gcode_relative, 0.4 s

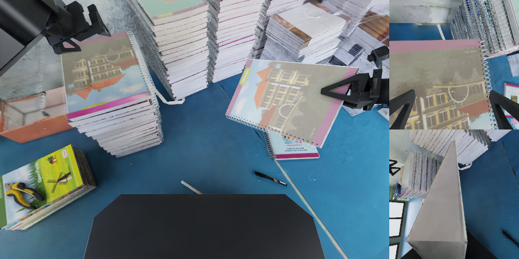R 524 -319 441, 41 77 -49, 22 -60 -77, 18. L 676 313 485, 56 -14 -81, 21 -93 31, 99. Base. Camera 218 27 784, 49 0 -87, 0 -100 0

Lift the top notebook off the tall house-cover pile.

T1 G91 G1 X-2.9 Y-40.6 Z-19.7 A-13.6 B-2.6 C9.7 S0.0
T2 G91 G1 X41.5 Y21.4 Z-10.0 A5.8 B8.0 C3.3 S100.0
